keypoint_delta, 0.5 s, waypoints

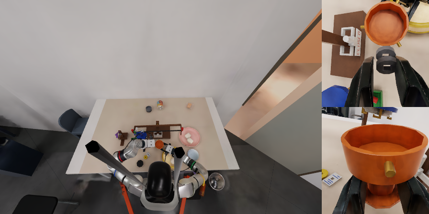R -11 963 375, -88 8 46, 43 -26 87, 32. L -69 885 353, 54 77 32, 6 35 -93, 21. Camera 1077, 0 78 63, 100 0 0

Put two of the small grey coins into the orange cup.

R500500500514492527486508472 L535490516483509492490527453
